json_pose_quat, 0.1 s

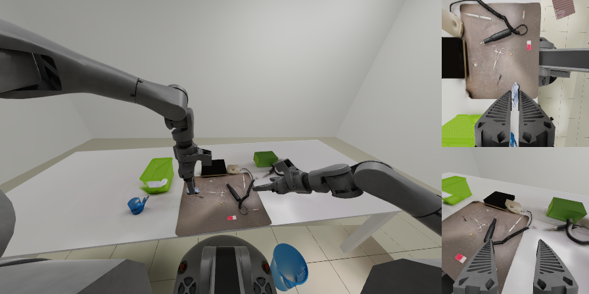R 344 -200 114, 61 36 -71, 51 -86 0, 118. L 271 152 153, -1 0 -100, -99 -11 1, 19. Base. Camera -122 25 609, 87 0 -50, 0 -100 0
{"right": {"position": [0.344, -0.200, 0.114], "rotation": [0.099, -0.892, -0.242, -0.369], "gripper": 0.118}, "left": {"position": [0.271, 0.152, 0.153], "rotation": [0.003, 0.745, -0.667, -0.001], "gripper": 0.019}, "base": [0.000, 0.000, 0.000]}

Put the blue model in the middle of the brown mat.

{"left": {"position": [0.271, 0.131, 0.143], "rotation": [0.002, 0.741, -0.672, -0.002], "gripper": 0.015}}
